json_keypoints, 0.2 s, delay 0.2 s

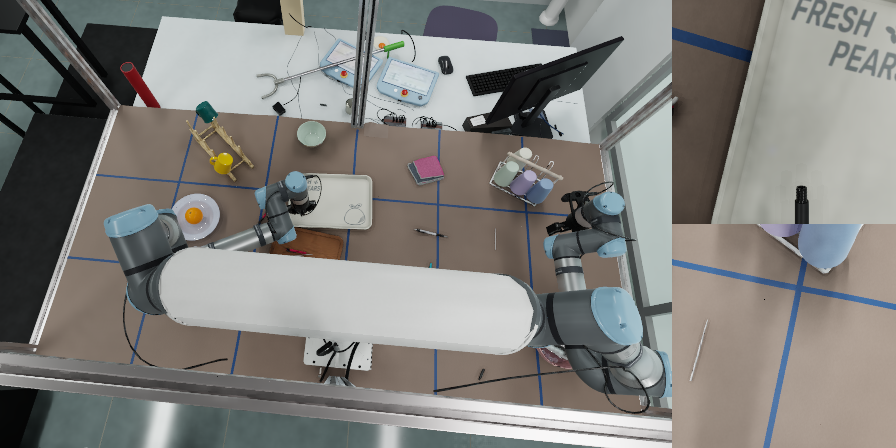R 413 -815 236, 4 -5 -100, 19 -98 5, 87. L 478 198 60, 0 0 -100, 29 -96 0, 9. Camera -146 8 1650, 35 2 -94, 8 -100 1
{"right": {"points": [408.6, -809.1, 355.7, 402.6, -762.2, 233.0, 423.4, -867.5, 238.8]}, "left": {"points": [478.7, 198.2, 179.5, 482.7, 184.6, 59.5, 474.2, 212.2, 59.5]}}

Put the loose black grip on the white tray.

{"left": {"points": [507.0, 212.7, 176.9, 508.0, 202.1, 57.0, 505.3, 222.1, 56.9]}}
